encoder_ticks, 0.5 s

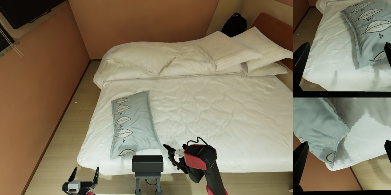R joints 43 122 -6 -85 -7 90, 274 -106 121, 67 49 -55, -43 -34 -83, 106. L joints 4 1 1 0 -3 2, 127 337 262, 100 3 -8, 3 -100 -7, 106. Camera -54 -6 1019, 67 4 -74, 2 -100 -3
2532,3437,1977,1080,1968,3076,106,2099,2065,2062,2047,2016,2073,106

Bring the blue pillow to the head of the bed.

2540,3455,1975,1069,1965,3084,106,2099,2065,2062,2047,2016,2073,106
